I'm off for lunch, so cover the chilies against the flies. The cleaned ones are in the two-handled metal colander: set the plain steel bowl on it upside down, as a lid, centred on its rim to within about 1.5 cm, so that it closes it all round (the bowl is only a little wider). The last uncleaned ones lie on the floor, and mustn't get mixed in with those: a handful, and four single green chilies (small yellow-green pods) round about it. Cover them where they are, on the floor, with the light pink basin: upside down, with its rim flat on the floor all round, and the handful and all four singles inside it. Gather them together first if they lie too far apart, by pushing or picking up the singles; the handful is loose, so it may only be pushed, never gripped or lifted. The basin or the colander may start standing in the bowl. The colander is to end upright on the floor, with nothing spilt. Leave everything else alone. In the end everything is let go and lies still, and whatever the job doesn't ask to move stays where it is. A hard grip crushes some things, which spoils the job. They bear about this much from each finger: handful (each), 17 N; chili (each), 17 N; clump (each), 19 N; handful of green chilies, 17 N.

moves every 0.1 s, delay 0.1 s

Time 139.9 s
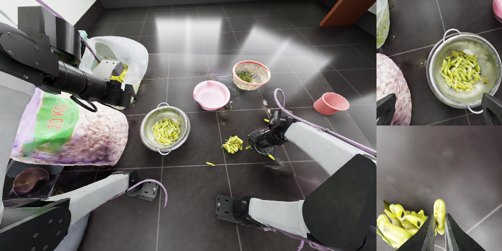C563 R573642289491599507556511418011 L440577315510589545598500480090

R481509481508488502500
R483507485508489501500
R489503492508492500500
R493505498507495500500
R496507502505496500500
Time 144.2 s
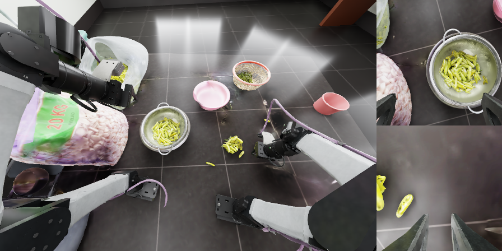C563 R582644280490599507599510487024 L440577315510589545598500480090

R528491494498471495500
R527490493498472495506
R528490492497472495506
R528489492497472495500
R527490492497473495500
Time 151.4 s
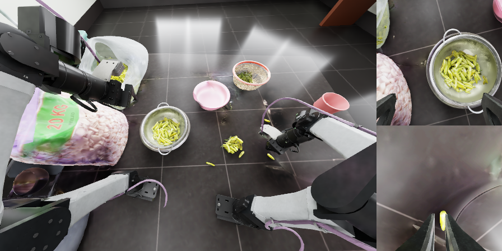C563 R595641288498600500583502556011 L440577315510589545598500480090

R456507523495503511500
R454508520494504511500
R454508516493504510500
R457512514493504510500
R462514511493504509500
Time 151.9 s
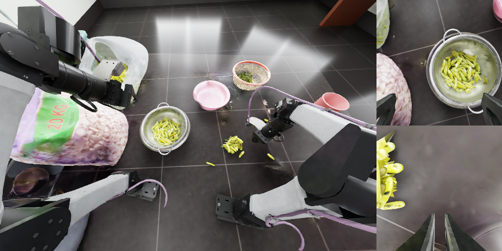C563 R580641298491599496582510556011 L440577315510589545598500480090

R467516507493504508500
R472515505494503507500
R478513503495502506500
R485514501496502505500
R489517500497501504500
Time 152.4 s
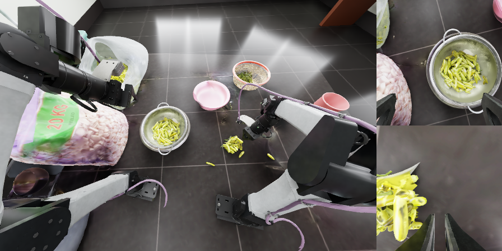C563 R570643301486599492583517553011 L440577315510589545598500480090

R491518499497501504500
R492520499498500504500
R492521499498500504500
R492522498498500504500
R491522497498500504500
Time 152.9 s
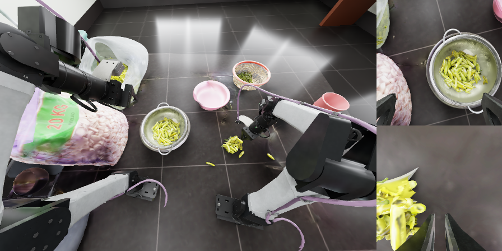C563 R570646302485598491584517552011 L440577315510589545598500480090

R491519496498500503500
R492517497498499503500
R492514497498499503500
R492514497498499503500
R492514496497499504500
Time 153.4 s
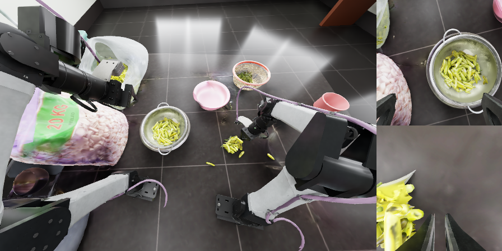C563 R570647302485599492584517552011 L440577315510589545598500480090

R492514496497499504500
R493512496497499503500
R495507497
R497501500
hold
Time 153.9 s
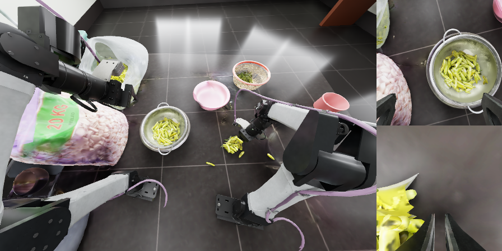C563 R568651301482598489583521552011 L440577315510589545598500480090

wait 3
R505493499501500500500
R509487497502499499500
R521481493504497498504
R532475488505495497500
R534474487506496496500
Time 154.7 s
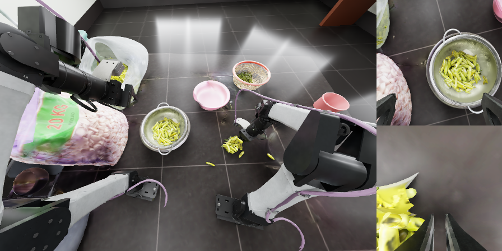C563 R569650301482598490582521553013 L440577315510589545598500480090

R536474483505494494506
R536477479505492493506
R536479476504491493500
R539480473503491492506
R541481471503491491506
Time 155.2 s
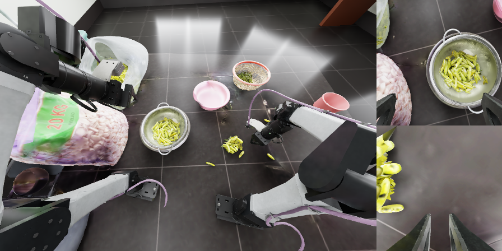C563 R583643296486599497581513557021 L440577315510589545598500480090

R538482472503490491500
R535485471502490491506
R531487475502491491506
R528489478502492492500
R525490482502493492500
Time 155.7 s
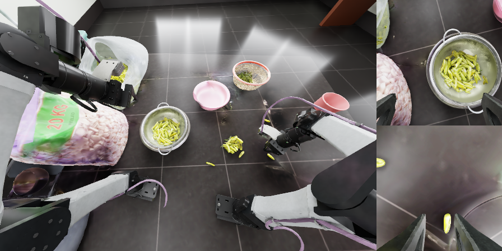C563 R595640286493600499577506563031 L440577315510589545598500480090

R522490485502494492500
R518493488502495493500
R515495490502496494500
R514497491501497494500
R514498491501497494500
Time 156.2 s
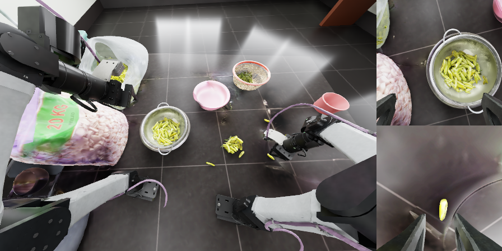C563 R600640282496600500574503567031 L440577315510589545598500480090

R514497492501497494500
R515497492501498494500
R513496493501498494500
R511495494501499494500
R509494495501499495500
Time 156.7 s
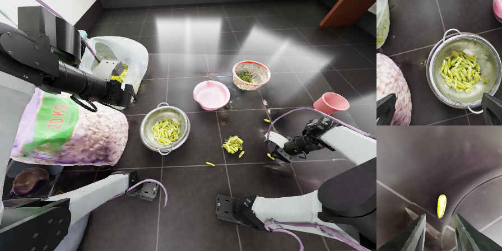C563 R602642280497600500573502569031 L440577315510589545598500480090

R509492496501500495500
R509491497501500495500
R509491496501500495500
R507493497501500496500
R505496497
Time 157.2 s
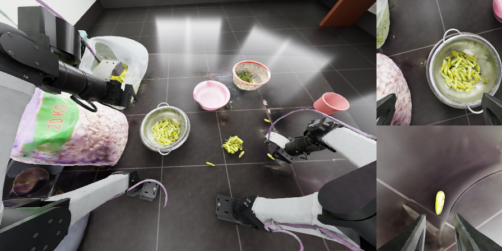C563 R603641279500600501572499569031 L440577315510589545598500480090

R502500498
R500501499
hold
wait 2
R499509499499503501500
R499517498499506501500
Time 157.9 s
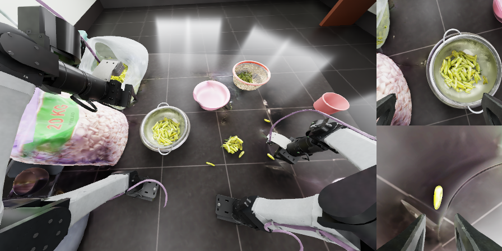C563 R604640279502600502572497569031 L440577315510589545598500480090

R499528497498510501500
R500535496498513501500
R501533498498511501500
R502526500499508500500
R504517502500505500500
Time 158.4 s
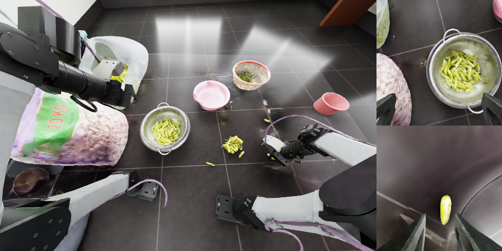C563 R603650277501600499578499563031 L440577315510589545598500480090

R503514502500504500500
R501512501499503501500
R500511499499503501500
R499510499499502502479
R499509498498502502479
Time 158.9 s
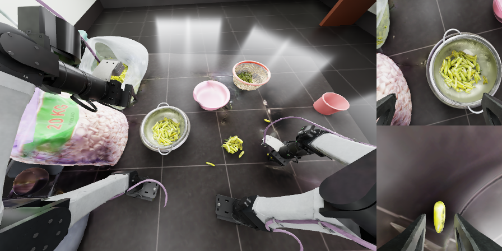C563 R604651278503600501578497562022 L440577315510589545598500480090

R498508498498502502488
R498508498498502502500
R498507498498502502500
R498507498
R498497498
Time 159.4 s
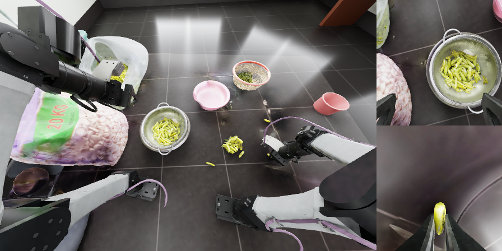C563 R604652278503600501579497561011 L440577315510589545598500480090

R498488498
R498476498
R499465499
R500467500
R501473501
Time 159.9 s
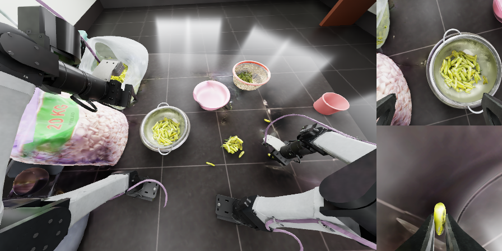C563 R604649278500600498580501561011 L440577315510589545598500480090

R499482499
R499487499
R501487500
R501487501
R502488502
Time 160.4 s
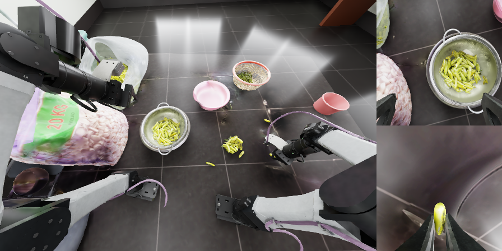C563 R603646277499600498580502561011 L440577315510589545598500480090

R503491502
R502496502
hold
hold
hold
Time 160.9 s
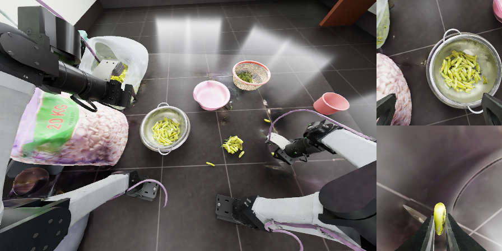C563 R604643277501600499580500560011 L440577315510589545598500480090

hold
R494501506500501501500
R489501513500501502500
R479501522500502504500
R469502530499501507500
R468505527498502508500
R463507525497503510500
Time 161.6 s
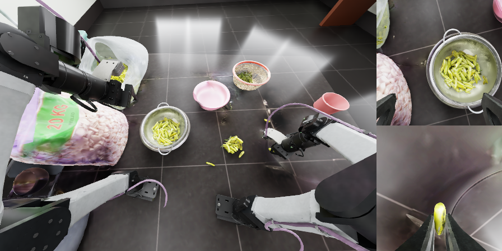C563 R600641284501600500580499560011 L440577315510589545598500480090

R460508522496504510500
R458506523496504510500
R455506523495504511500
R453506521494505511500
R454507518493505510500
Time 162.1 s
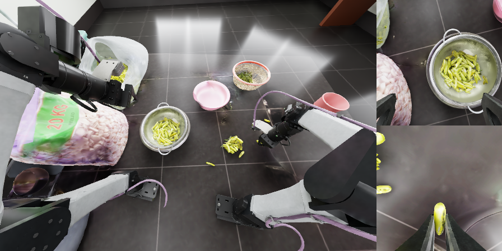C563 R587641294493600497581507558011 L440577315510589545598500480090

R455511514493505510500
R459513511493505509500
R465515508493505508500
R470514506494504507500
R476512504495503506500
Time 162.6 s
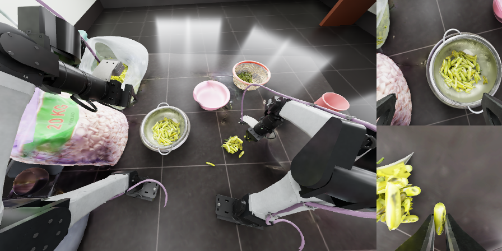C563 R573643300486599492583516554011 L440577315510589545598500480090

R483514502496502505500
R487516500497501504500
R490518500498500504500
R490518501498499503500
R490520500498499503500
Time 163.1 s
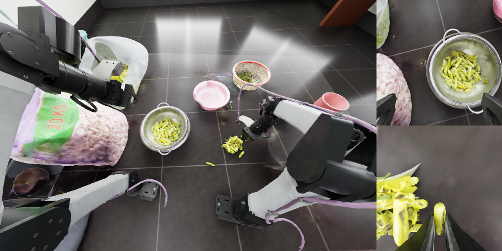C563 R570644301485598490584518551011 L440577315510589545598500480090

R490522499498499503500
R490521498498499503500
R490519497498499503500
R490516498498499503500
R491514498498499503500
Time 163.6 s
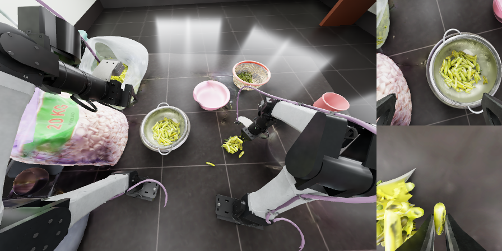C563 R570647302485598491584518551011 L440577315510589545598500480090

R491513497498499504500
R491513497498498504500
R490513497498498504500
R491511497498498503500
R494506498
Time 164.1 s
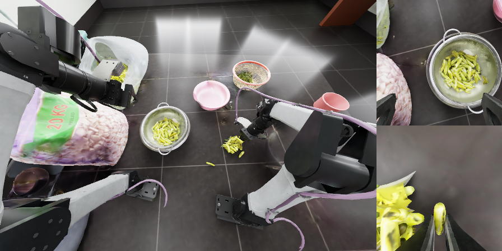C563 R569650301483598489584520551011 L440577315510589545598500480090

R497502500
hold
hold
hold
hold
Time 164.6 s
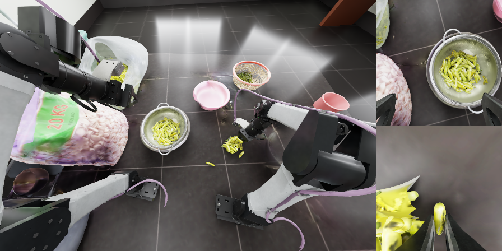C563 R567651301482598489583521551011 L440577315510589545598500480090

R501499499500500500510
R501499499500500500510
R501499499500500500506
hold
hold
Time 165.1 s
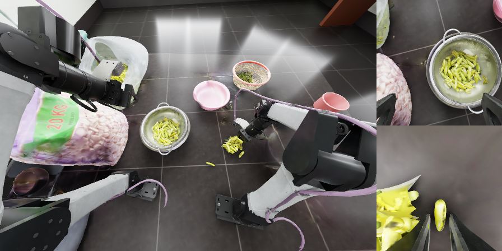C563 R567651301482598489583522552021 L440577315510589545598500480090

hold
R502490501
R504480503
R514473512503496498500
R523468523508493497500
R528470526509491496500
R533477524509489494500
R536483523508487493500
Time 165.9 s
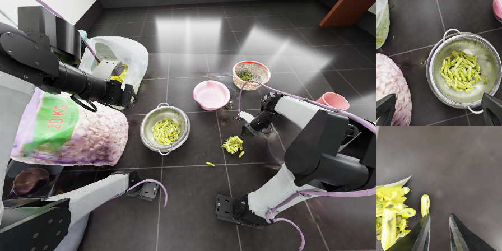C563 R573643308484599496580516558021 L440577315510589545598500480090

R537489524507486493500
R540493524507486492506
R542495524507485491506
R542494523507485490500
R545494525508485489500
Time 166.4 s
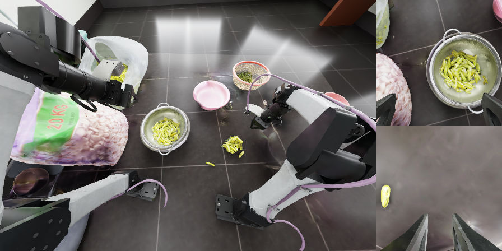C563 R585639318490599505570503571026 L440577315510589545598500480090

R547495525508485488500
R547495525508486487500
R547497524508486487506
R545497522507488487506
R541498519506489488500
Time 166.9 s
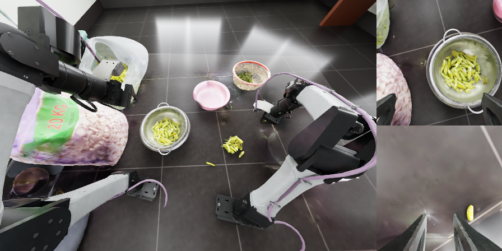C563 R601637327500599515555488583032 L440577315510589545598500480090

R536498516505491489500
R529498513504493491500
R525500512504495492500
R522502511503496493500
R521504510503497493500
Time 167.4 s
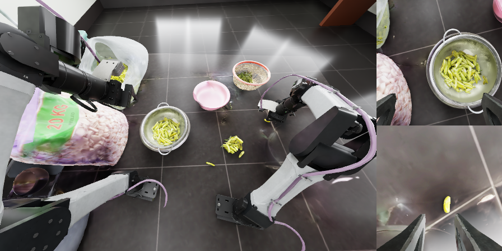C563 R609638330505598519546481587032 L440577315510589545598500480090

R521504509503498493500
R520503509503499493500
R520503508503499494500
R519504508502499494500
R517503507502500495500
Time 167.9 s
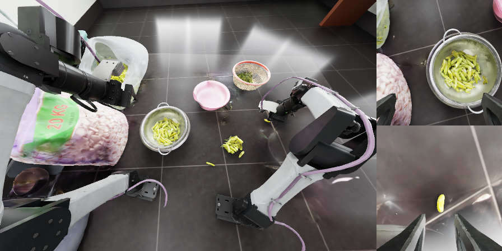C563 R612640331507598520542479588032 L440577315510589545598500480090

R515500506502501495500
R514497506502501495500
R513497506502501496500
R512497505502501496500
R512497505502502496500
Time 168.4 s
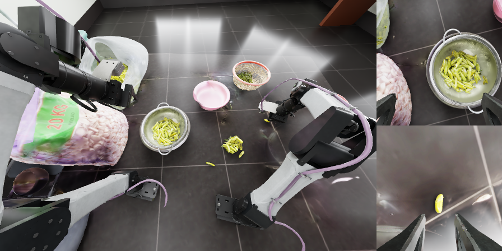C563 R613641332508598520540478589032 L440577315510589545598500480090

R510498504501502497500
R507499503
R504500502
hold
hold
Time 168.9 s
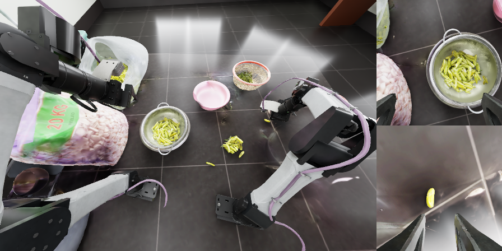C563 R616640333512597522541475588032 L440577315510589545598500480090

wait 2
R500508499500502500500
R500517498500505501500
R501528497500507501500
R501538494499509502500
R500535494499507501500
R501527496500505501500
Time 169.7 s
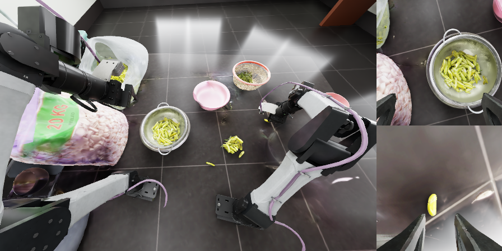C563 R616647333512597521545476586032 L440577315510589545598500480090

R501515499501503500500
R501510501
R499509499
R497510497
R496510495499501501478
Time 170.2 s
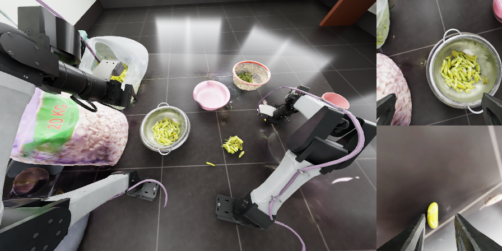C563 R618651333514597522548474584032 L440577315510589545598500480090

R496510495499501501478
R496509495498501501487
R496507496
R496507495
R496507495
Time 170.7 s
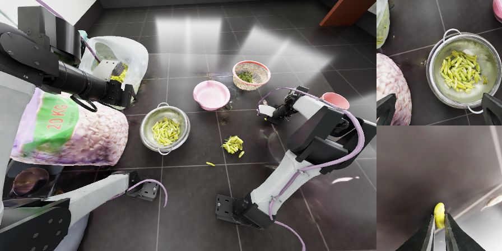C563 R618652333514596522548474584011 L440577315510589545598500480090

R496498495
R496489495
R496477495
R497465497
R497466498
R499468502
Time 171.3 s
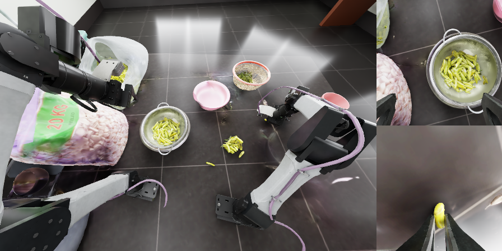C563 R617650332513597519549477584010 L440577315510589545598500480090

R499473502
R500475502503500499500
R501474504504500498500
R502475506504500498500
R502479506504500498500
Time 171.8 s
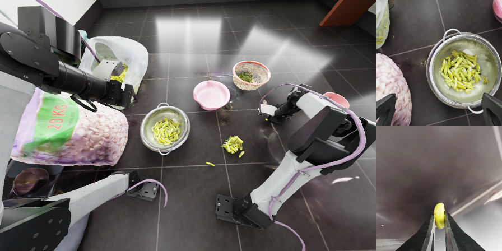C563 R616647331512598518549478584010 L440577315510589545598500480090

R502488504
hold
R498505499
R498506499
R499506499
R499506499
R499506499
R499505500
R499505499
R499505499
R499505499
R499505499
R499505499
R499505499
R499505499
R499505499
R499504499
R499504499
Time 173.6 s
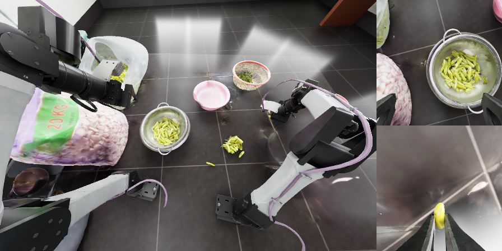C563 R617642332514597522549474583010 L440577315510589545598500480090

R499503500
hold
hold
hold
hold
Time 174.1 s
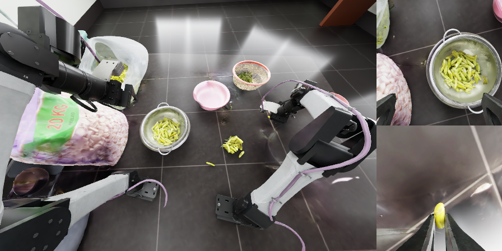C563 R617643332513597521549476584010 L440577315510589545598500480090

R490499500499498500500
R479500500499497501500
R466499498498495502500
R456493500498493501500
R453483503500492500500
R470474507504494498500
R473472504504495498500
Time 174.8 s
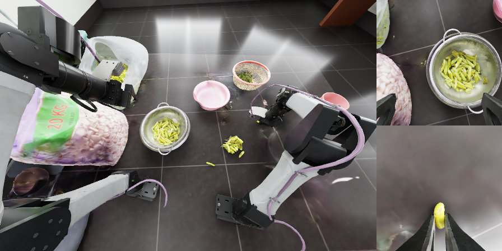C563 R602650328506599512544486589010 L440577315510589545598500480090

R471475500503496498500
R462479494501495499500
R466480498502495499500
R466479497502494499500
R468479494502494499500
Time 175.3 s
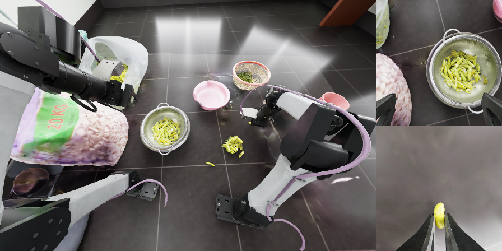C563 R589648326504599510537489592010 L440577315510589545598500480090

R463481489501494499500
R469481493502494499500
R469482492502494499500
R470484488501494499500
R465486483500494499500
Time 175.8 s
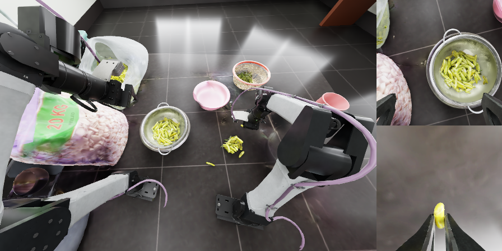C563 R576647320502600506530494595010 L440577315510589545598500480090

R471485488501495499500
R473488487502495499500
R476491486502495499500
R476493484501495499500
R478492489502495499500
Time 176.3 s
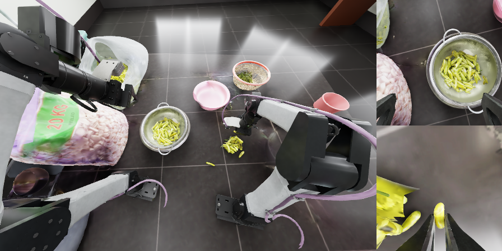C563 R564648311500600501523499597010 L440577315510589545598500480090

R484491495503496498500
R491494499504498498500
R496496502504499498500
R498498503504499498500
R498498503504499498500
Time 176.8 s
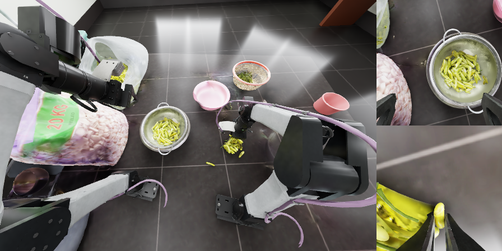C563 R559651307500600500520500598010 L440577315510589545598500480090

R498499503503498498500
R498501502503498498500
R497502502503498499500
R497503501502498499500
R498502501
